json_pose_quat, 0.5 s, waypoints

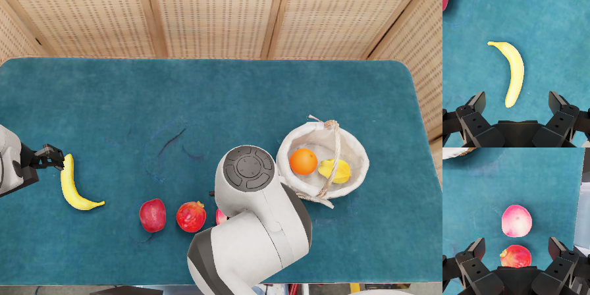R 301 -18 164, 0 1 -100, -99 -12 0, 85. L 326 440 172, 0 -1 -100, -55 84 -1, 85. Camera 175 11 884, 36 2 -93, 12 -99 2
{"right": {"position": [0.301, -0.018, 0.164], "rotation": [0.001, -0.747, 0.664, 0.002], "gripper": 0.085}, "left": {"position": [0.326, 0.440, 0.172], "rotation": [0.001, -0.286, 0.958, -0.003], "gripper": 0.085}}

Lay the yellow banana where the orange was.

{"done": true}
